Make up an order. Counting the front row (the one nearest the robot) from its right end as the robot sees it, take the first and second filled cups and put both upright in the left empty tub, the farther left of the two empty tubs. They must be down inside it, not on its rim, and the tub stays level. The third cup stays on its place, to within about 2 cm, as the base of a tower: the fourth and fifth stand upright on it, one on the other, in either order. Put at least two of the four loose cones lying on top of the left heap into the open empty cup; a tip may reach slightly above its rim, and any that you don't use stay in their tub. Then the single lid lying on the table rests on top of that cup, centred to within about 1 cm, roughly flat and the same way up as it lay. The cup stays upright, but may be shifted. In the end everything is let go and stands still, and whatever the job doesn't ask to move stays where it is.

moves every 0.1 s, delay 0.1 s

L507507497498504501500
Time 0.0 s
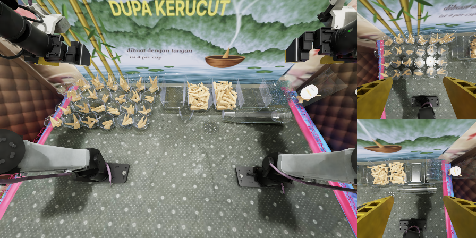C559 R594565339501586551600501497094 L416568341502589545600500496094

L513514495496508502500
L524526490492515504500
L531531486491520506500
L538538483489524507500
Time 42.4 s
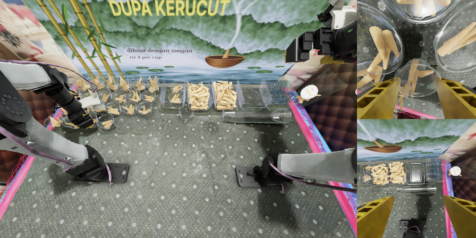C559 R595565339501586551600501497094 L395633328502600499562498421064

L500500500500500500495
L500500500500500500495
L500491500500500500495
L501482500500500500505
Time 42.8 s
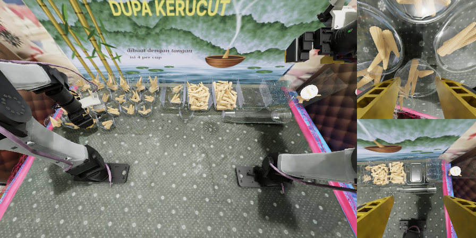C559 R595565339501586551600501497094 L395633328502600499562498421063

L501468500
L500455502
L504445502
L511443497
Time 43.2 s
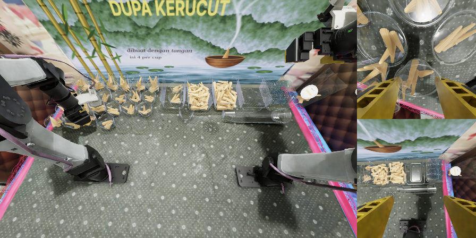C559 R595565339501586551600501497094 L394626329502600499562498422063

L529460491
L544477487
L550492486497499498500
L546500486497497499500
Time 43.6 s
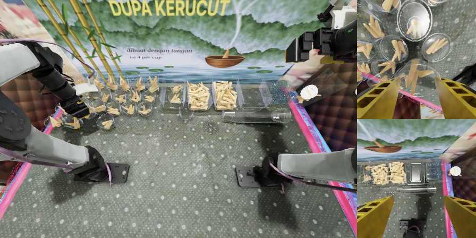C559 R595565339501586551600501497094 L403615329501600501559500420063

L534502488498496499500
L524500492500495500500
L512498495501495500500
L506496497501496500500
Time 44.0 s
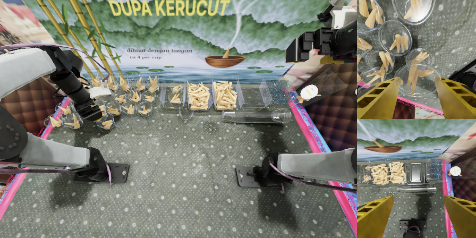C559 R595565339501586551600501497094 L414617326502600498560497420063

L502496499
L502496499
L502496499
L502496499
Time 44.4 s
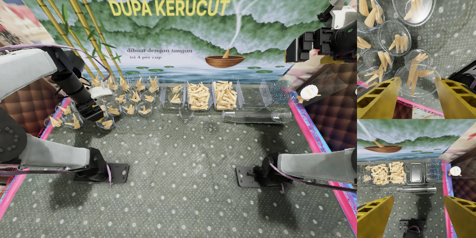C559 R595565339501586551600501497094 L414617326502600498562497422063

L502496499
L502496499
L502496499
L502496499
L501496499
L501496499
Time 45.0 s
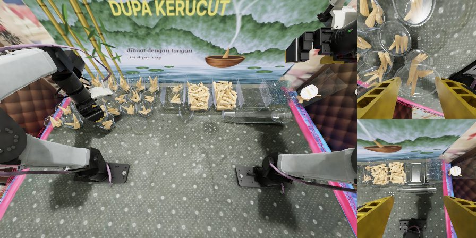C559 R595565339501586551600501497094 L415616326502600498562498422063

L501498499
L501498499
hold
hold
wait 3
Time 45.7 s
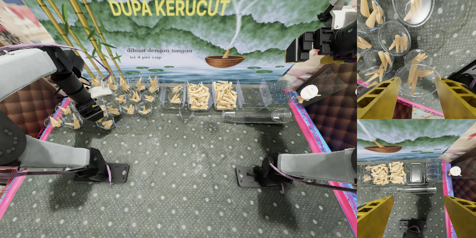C559 R595565339501586551600501497094 L415616326502600499562498422063

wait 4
L500504502
L501508502
L501511502
L501513501
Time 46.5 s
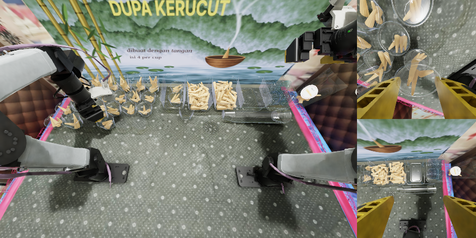C559 R595565339501586551600501497094 L415616326502600498562498422063

L500514501
L500514502
L500514502
L500512502
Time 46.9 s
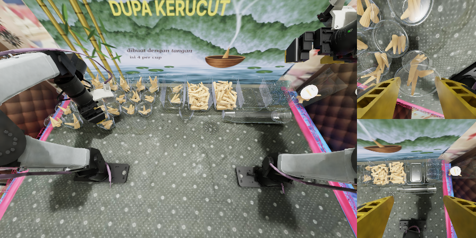C559 R595565339501586551600501497094 L415619325502600498562498422063

L500510502
L500507503
L500507502
L500506501
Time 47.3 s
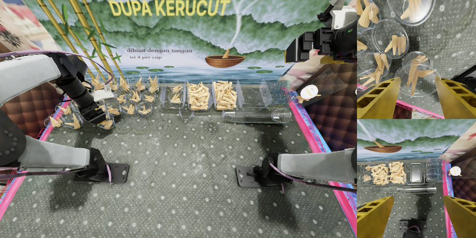C559 R595565339501586551600501497094 L415620325501600499562498422063

L500506501
L500506500
L500506500
L500507500
L500506500
L500506500
L500506500
L500506500
L500506500
L500506500
L500505501
L500503501
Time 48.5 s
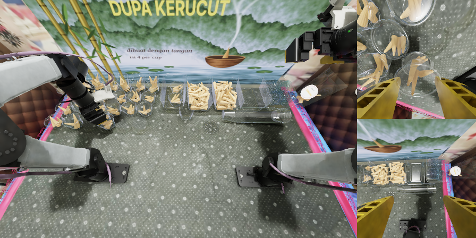C559 R595565339501586551600501497094 L415621325501600499562498422063

L500502501
hold
hold
hold
hold
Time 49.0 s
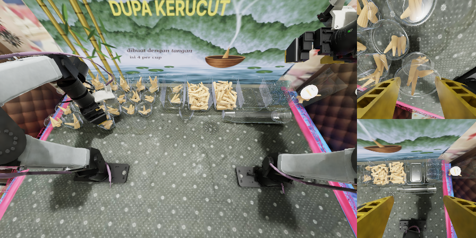C559 R595565339501586551600501497094 L415621326501600499562498422063

hold
hold
hold
L501500499500500500519
L501500500500500500519
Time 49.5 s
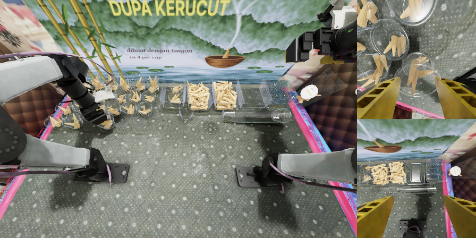C559 R595565339501586551600501497094 L415621326501600499562498422067

L500500500500500500512
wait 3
L500491499
L500482499
L491469500
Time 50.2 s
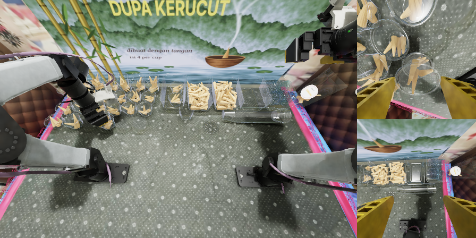C559 R595565339501586551600501497094 L415621326501600499562498422082

L482458501
L462466500
L447480496
L438493494496504499500
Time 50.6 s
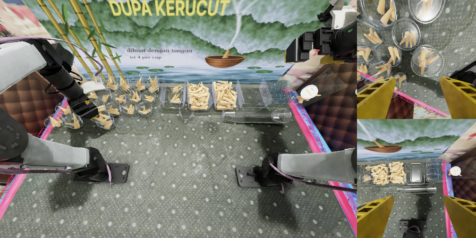C559 R595565339501586551600501497094 L407611328501600502565501424082

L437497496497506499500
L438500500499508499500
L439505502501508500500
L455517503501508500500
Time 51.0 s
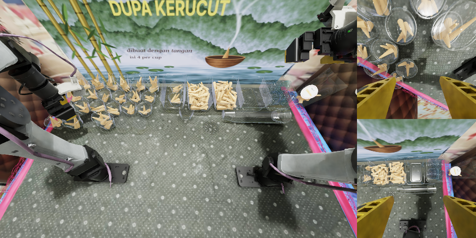C559 R595565339501586551600501497094 L386612326503600498567496426082

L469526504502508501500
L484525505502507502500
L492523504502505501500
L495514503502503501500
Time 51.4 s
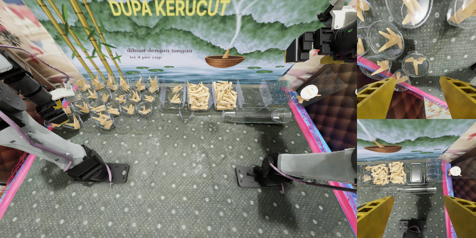C559 R595565339501586551600501497094 L377620326503600498564496423082

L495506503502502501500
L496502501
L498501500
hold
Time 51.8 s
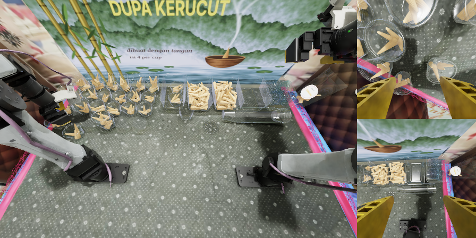C559 R595565339501586551600501497094 L376623327502600499562498422082

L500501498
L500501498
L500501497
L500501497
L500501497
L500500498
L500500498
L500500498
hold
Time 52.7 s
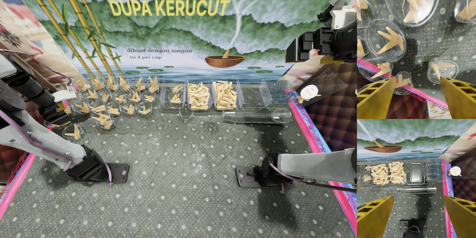C559 R595565339501586551600501497094 L376623327502600500562499422082

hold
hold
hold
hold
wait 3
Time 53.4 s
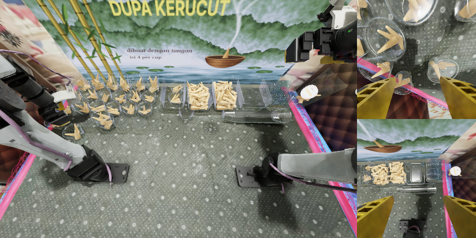C559 R595565339501586551600501497094 L375623327502600500562499421082

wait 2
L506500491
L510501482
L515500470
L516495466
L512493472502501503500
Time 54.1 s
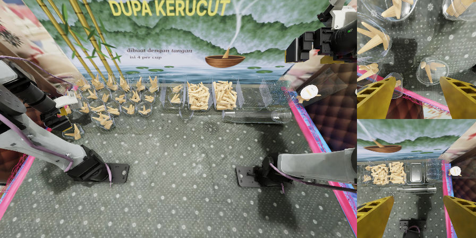C559 R595565339501586551600501497094 L380625320505600497562495422082

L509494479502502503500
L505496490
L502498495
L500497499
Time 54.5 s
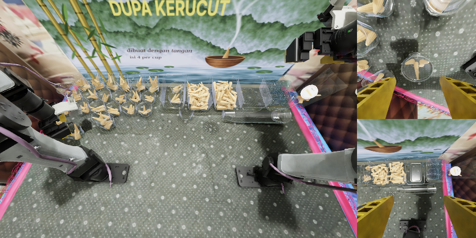C559 R595565339501586551600501497094 L383624314504600498562496422082

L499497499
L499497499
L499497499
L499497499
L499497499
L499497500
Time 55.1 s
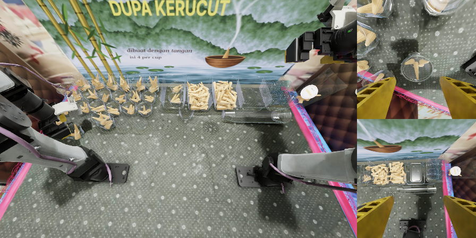C559 R595565339501586551600501497094 L383623313503600499561497421082

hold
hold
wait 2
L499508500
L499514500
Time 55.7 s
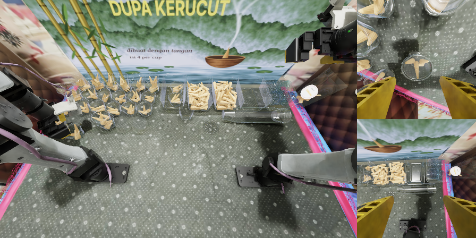C559 R595565339501586551600501497094 L383623313503600499561498421082

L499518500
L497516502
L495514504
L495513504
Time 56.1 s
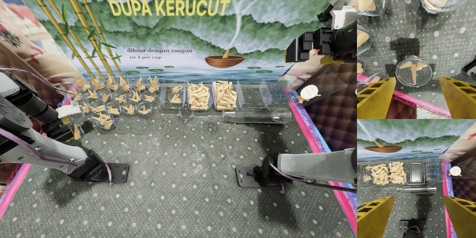C559 R595565339501586551600501497094 L384627312504600498561497421082

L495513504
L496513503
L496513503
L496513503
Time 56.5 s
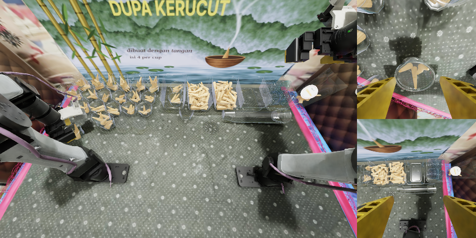C559 R595565339501586551600501497094 L384630312503600499561498421082

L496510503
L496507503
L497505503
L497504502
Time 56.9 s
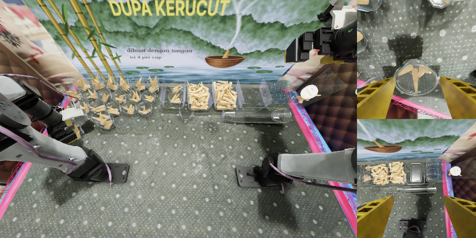C559 R595565339501586551600501497094 L383632313502600500561498421082

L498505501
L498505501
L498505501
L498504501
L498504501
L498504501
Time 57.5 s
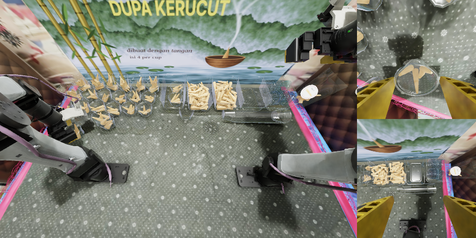C559 R595565339501586551600501497094 L383632313502600500561498421082

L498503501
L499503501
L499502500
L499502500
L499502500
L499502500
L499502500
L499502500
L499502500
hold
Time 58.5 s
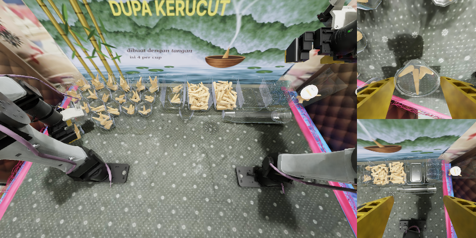C559 R595565339501586551600501497094 L383633313502600499561498421082

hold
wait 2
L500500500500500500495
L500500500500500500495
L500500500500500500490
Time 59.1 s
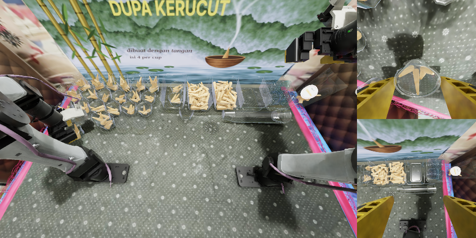C559 R595565339501586551600501497094 L383633313502600499561498421080

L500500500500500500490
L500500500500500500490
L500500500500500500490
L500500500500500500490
